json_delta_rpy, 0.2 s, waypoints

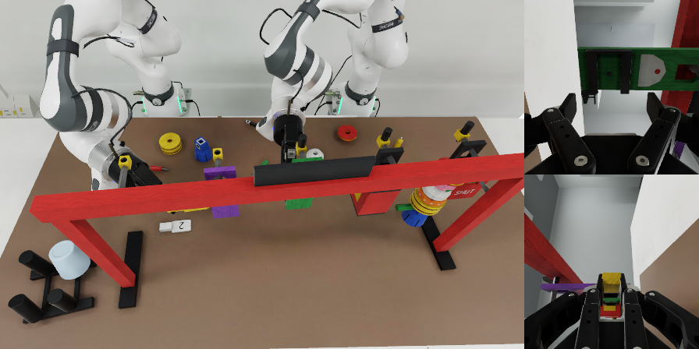R 694 -211 282, 64 77 0, 0 0 -100, 22. L 630 43 287, 100 -6 -1, 1 1 100, 76. Camera 1047 -42 876, -58 3 -81, 3 100 2

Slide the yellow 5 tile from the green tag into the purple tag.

{"right": {"position": {"x": 3.0, "y": 0.1, "z": 0.4}, "rotation": {"roll": 0.3, "pitch": -0.1, "yaw": -0.2}, "grip": 0.00}, "left": {"position": {"x": 8.8, "y": -70.4, "z": 0.2}, "rotation": {"roll": 0.5, "pitch": -0.5, "yaw": -3.3}, "grip": 0.86}}
